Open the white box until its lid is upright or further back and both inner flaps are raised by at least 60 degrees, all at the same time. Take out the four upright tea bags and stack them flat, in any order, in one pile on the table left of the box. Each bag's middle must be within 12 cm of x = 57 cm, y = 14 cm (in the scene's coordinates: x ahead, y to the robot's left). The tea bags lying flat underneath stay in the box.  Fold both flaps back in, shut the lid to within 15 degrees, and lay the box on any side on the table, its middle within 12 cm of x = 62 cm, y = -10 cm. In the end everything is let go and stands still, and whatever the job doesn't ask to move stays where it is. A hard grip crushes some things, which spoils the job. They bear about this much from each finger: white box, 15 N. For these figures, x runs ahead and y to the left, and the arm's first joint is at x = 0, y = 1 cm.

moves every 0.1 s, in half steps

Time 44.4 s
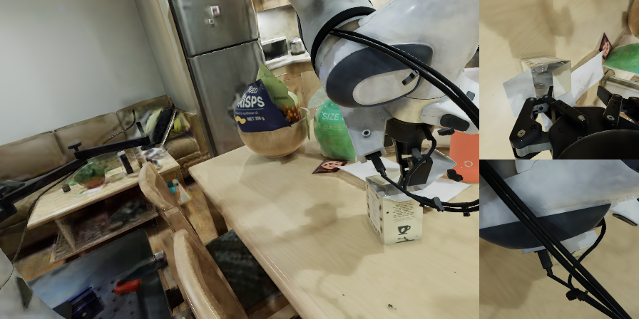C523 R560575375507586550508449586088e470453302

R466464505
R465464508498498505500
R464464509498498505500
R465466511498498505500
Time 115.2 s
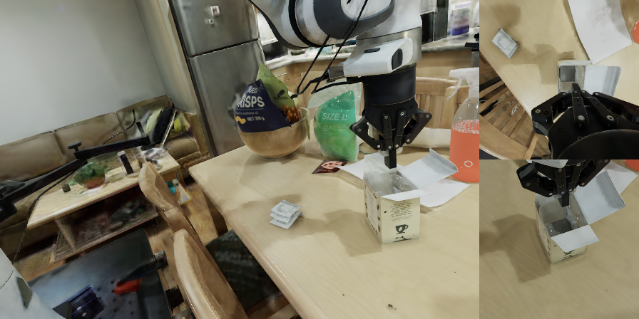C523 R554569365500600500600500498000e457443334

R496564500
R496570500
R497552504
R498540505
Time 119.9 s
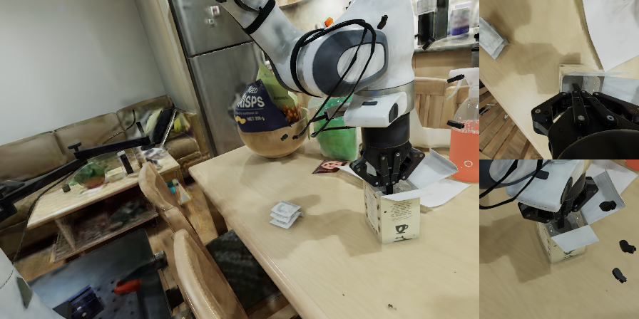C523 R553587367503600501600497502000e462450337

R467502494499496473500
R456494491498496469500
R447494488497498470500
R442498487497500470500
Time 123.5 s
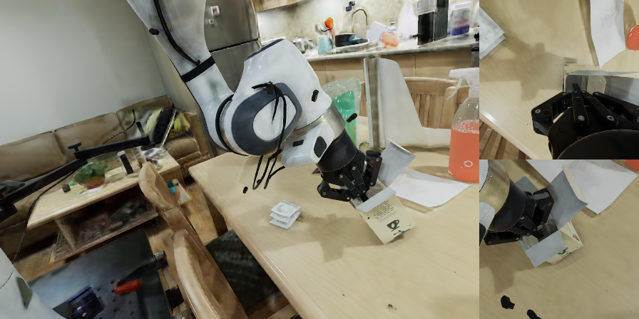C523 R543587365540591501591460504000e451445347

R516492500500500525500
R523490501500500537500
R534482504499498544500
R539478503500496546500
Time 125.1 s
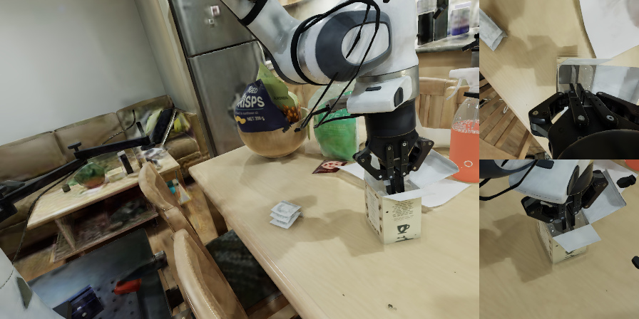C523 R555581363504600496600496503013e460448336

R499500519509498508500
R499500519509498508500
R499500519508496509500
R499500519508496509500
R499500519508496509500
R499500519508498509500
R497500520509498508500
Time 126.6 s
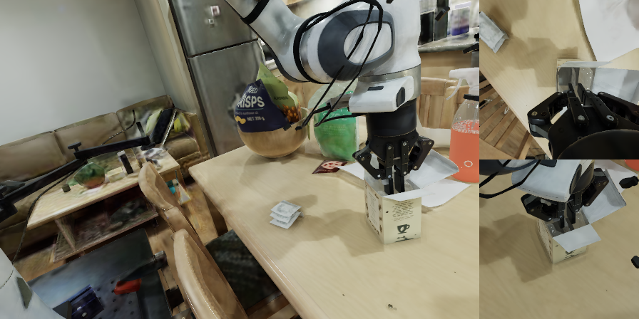C523 R555581364502600498600498504015e461449336

R499500510506498506500
R500500509505498504500
R500500504
R500500504
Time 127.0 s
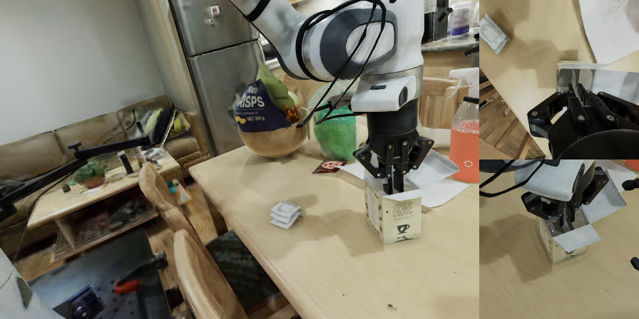C523 R555581365501600499600499504015e461449336

R500500504
R499500503
hold
hold
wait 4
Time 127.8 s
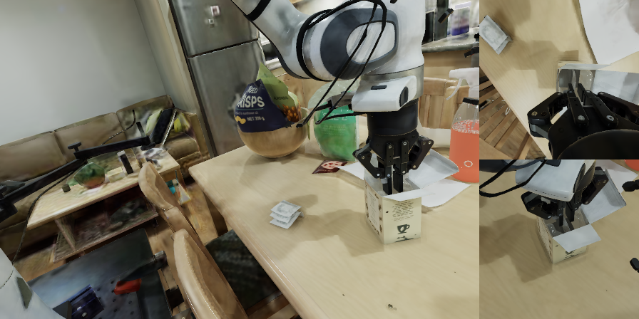C523 R555581365500600500600500505015e462449335

hold
hold
R504506503499504487500
R508512502500506475500
R508518502500508472500
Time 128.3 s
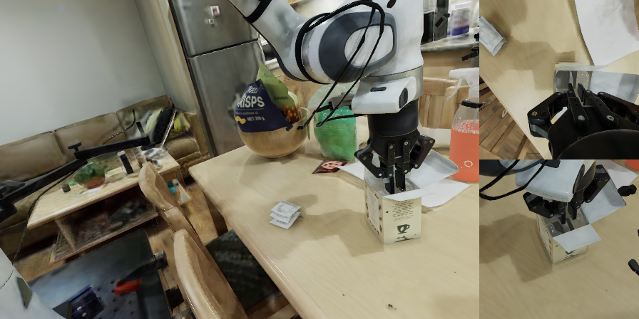C523 R556582366505600501600495504015e462449336

R497522499499508478500
R494520494497506483500
R497516490497504486500
R500514491496504489500
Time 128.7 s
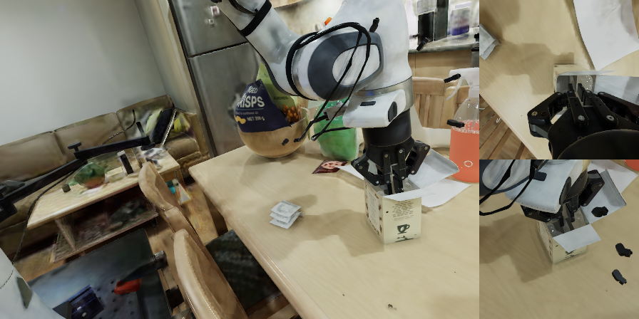C523 R556585366510600502599490502015e461450337

R500514491497504490500
R500508491497504490500
R501504493497504490500
R499500494498504492500
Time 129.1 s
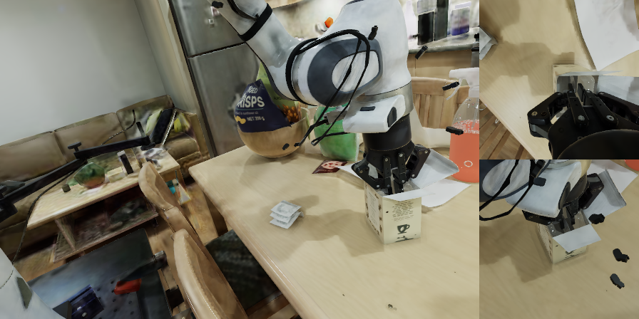C523 R556587366510599501599490502015e462450337

R499498494496504493500
R499500494496504493500
R499500494496504493500
R499498494496504493500
R499498494496504493500
R499498494496502493500
R499498494496502493500
R498498492496502493500
R498498492496502493500
R498498492496502493500
R498500492496502493500
R498498492496502493500
R497500495496502493500
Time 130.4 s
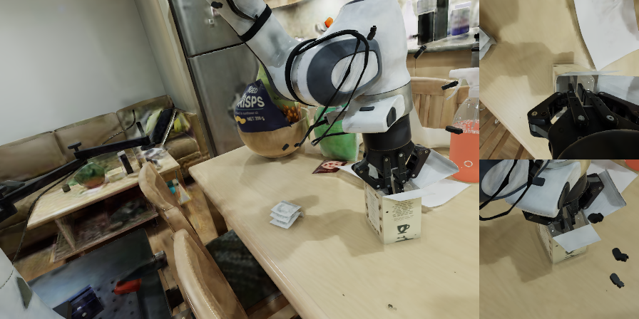C523 R556587366511599501599489502015e462450338

R497500495499502494500
R497500495499502494500
R497500495499502494500
R497500495497502495500
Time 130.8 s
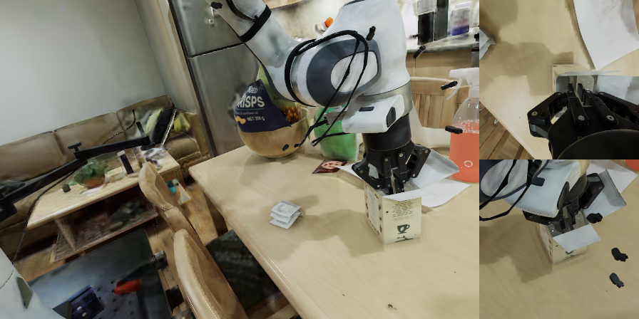C523 R556587366511599501599488502015e462450338

R494500494497502495500
R494500494497502495500
R494500494497502495500
R494500494497502495500
R496500493497502495500
R494500494
R493500495
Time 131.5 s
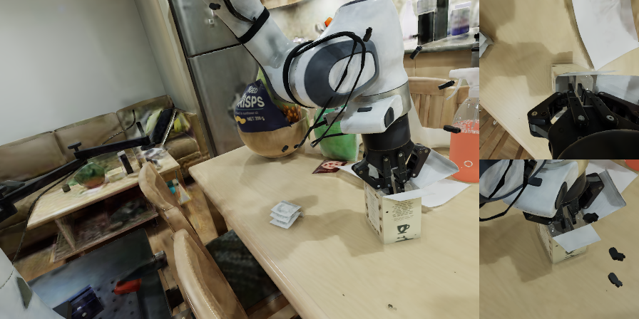C523 R557587366513599500599487501015e461450338

R493500495
R493500495
R493500495
R493500495
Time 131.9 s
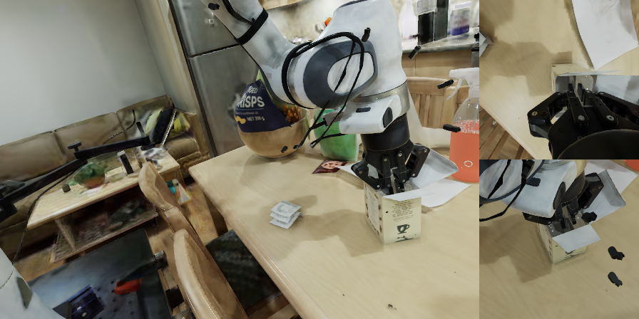C523 R557587366514599500599486501015e461450338

R493500495
R495500496
R498500497
R500500496
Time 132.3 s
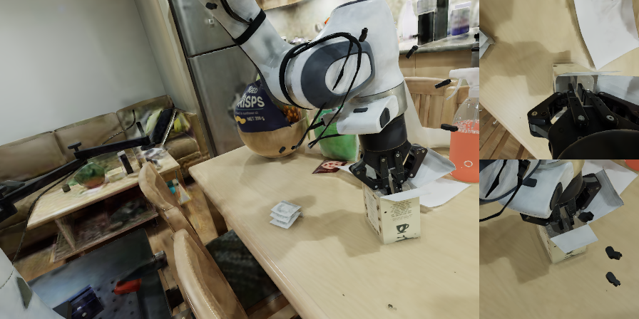C523 R556587366514599500599486501015e461450338

R503500496500500500485
R503500496500500500485
R503500496500500500487
hold
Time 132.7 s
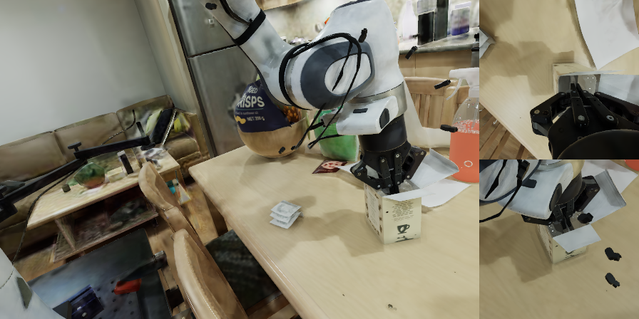C523 R556587366514599500599486501004e461450338

hold
hold
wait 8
R500486500
R495472498
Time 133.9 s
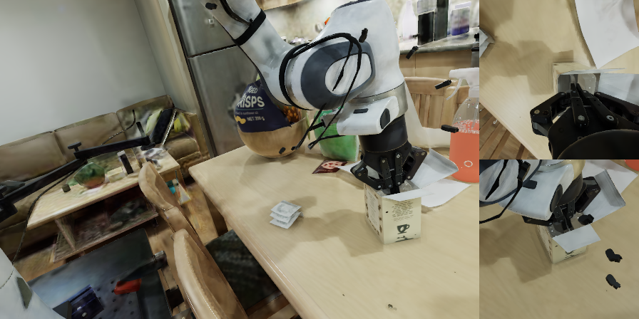C523 R556587365514599500599486501004e460449338

R493444499500500504496
R487420498501500511496
R482398496500500516496
R480382497500500521496
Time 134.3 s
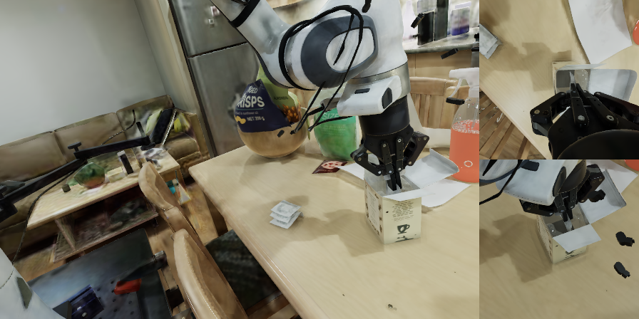C523 R556578365511599500599489500004e457445336

R475378500498496524496
R471382502497494527496
R456412511494484533496
R442442519489476538496
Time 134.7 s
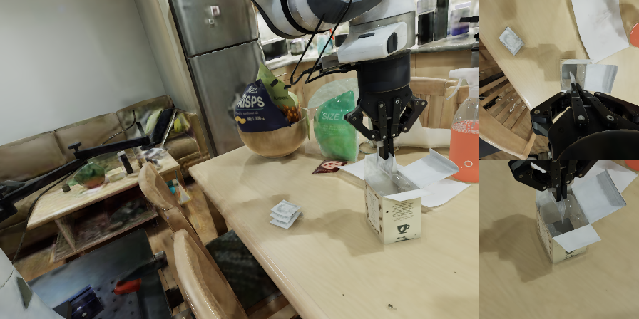C523 R551562365498600498600502503004e453440333

R433474528487470542496
R428492539487466542496
R430512546486464540496
R432524550484464541496
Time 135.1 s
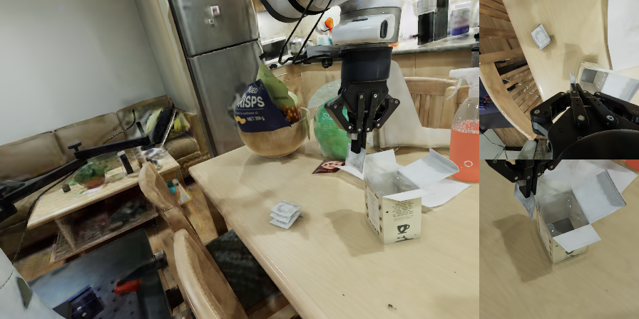C523 R540559369480597489596521518004e454441335

R432538554484464541496
R434544558484466541496
R455536546490474531496
R458538547490474531496
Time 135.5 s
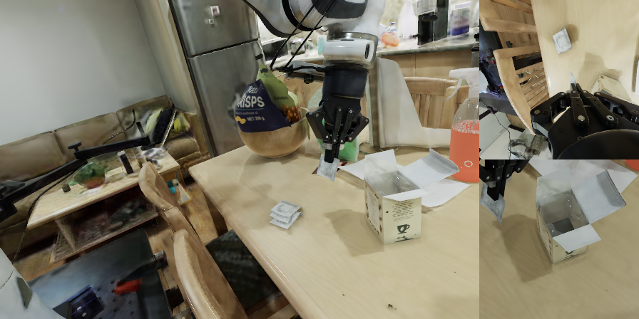C523 R529565376466592479588539529004e457448341

R452536545489472534496
R463526539491476528496
R457532545490474531496
R450536549489472534496
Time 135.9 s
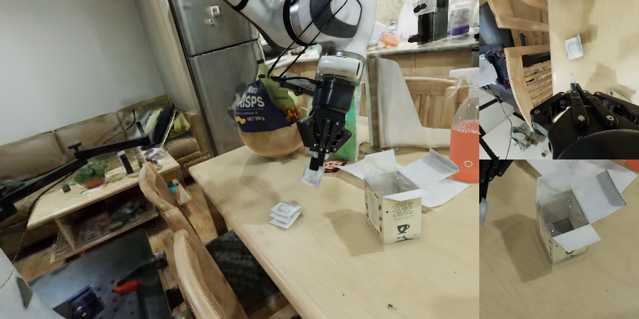C523 R522570380457585470578552536004e461456347

R457528542491478528496
R455534546489476529496
R450536549489472534496
R459528541491476528496
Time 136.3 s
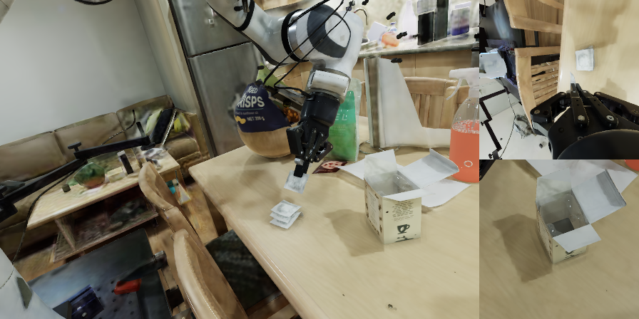C523 R514575386450577460566563541004e463465353

R460536543492478527496
R463536539492478527496
R470530533495482524496
R481532527496486518496
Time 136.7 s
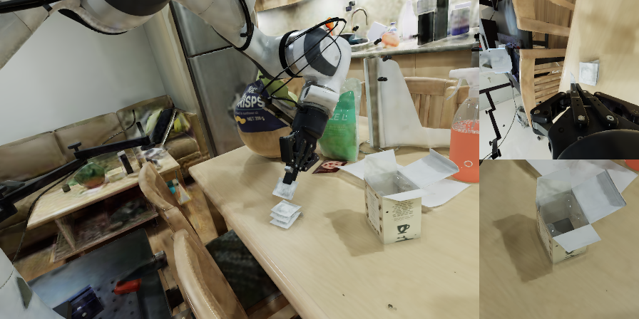C523 R508581390447570452555571544004e464475358

R488532523496490514496
R493528516499494510496
R494526515500494509496
R495520512500496509496
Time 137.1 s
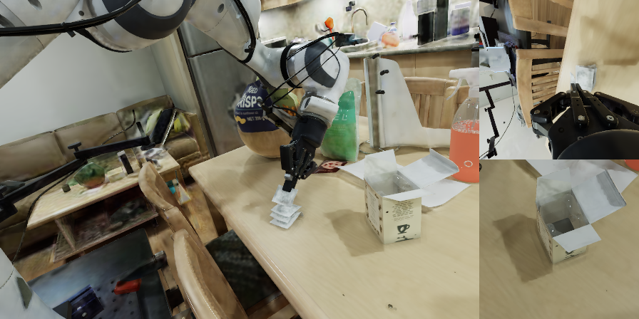C523 R508586391446568450552573544004e465482359

R495512512499496507496
R494510510499496507496
R494510510501496506496
R493512508501496506496
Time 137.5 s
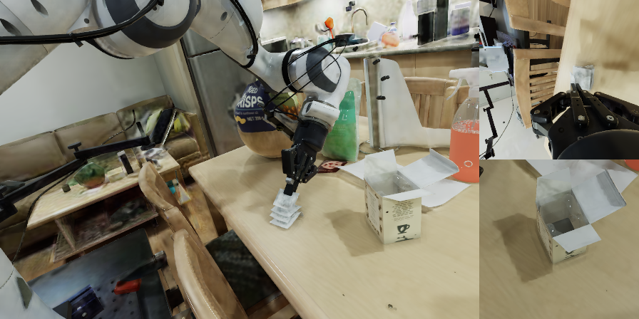C523 R508589391446568450552573544004e466484360

R493514508501496506496
R494512510501496506496
R495508512501496506496
R495504512501496506496
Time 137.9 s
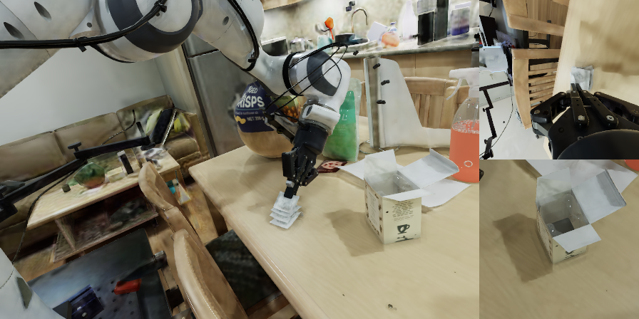C523 R508590391446568450552574544004e466486360

R495500512501496506496
R494498510501496506496
R493496508501498506496
R492496509501498506496
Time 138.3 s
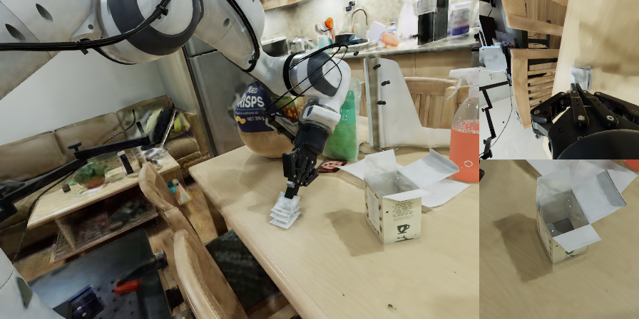C523 R508591391446568450552573544004e466486360

R492496509501498506496
R492496509501498506496
R492496509501498506496
R492496509501498506496
R492496507
R494498506
R497500504
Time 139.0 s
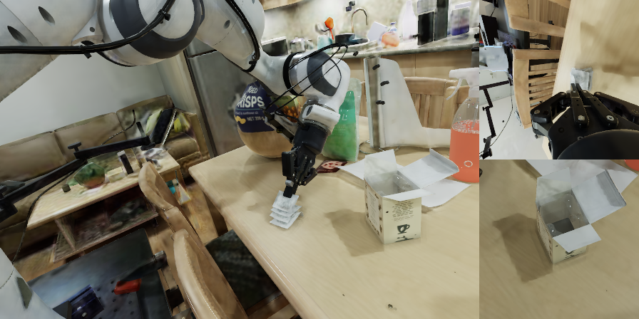C523 R507590392445567450550574545004e466487360

hold
hold
hold
R497498502
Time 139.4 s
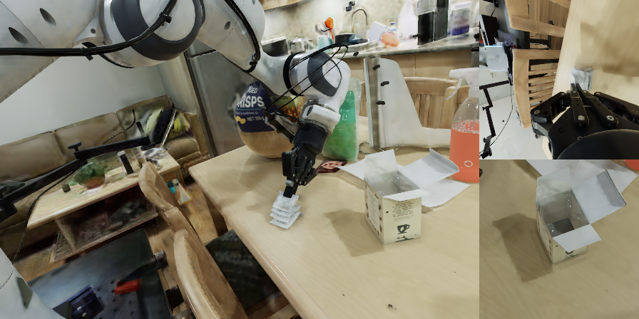C523 R507590392445567450550574545004e466488360

hold
hold
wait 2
R498500501500500500514
R498500501500500500512
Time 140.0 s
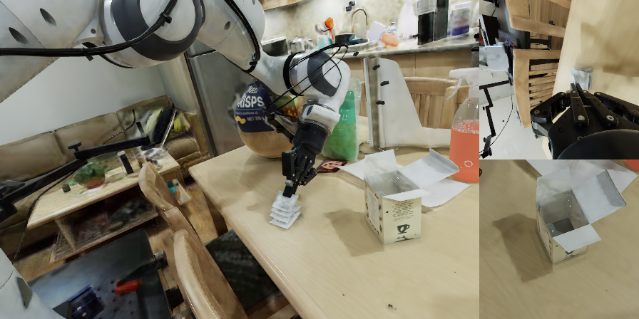C523 R507590392445567450549574545009e466488360

R498500501500500500511
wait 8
R501504502
R504508503
R506512506502500499500
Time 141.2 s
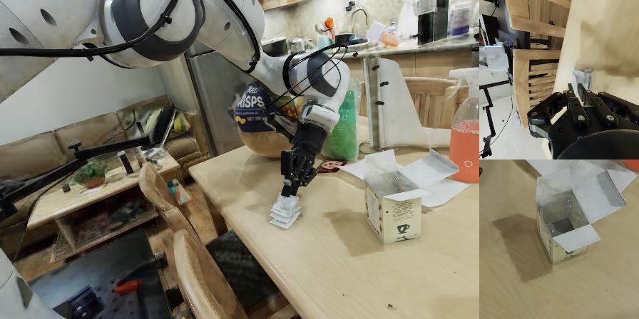C523 R507591392445567450549575545016e466488361

R508516507
R510516510503500496500
R514514513504500495500
R520510519508500493500
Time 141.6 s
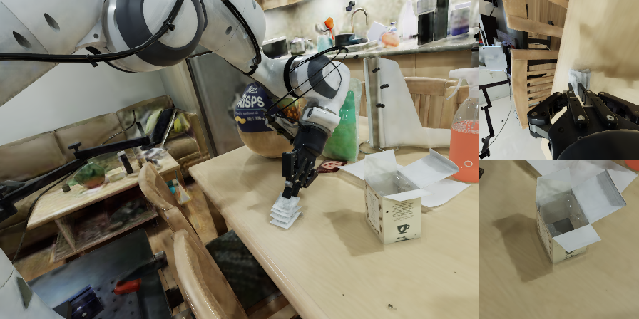C523 R508592393446567450550574545016e466490361

R524508523508500491500
R528504525510500490500
R529502527511500487500
R528472525513502483500
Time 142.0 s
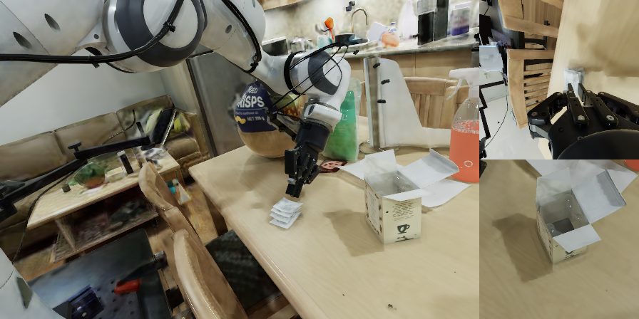C523 R511592395448571452552571548016e466489361

R526440522517502481500
R535422513517512472540
R538416499516522463540
R542434485512532461540
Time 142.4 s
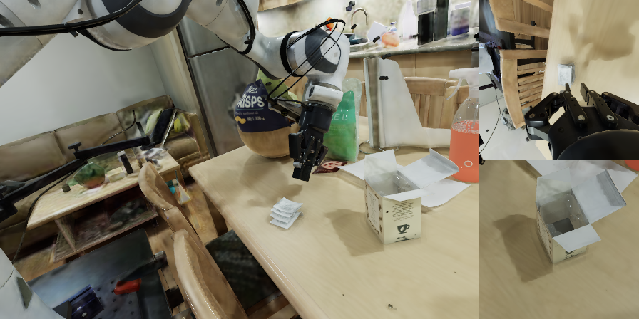C523 R518583400457581460563559550031e464479359

R540452473510538460540
R537470468508542461540
R535482469508542461540
R534484471508542461535
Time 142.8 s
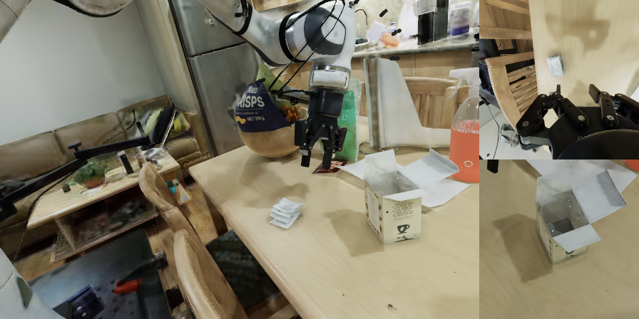C523 R528579397468590469581543540065e462466355

R534482474509542458527
R535480476509544458519
R535476476509544458510
R535476476509542458500
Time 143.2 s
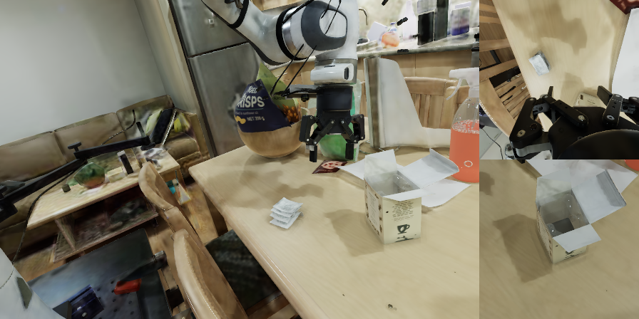C523 R536577395481596478594524523088e459459352

R535476476509542458500
R528478468509538463500
R519480464508532470500
R513482463507526475500
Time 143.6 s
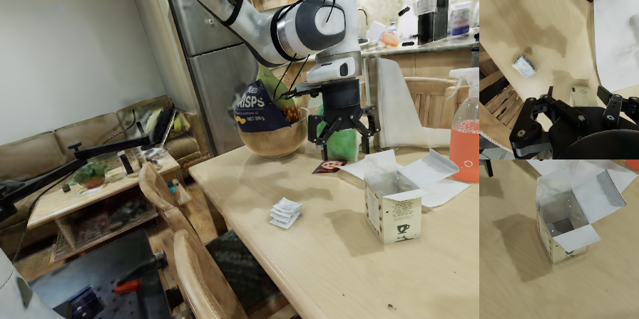C523 R543575392494598482599507507088e456453350

R502484471505518484500
R494486473505512488500
R489488476504506491500
R488490475502504492500
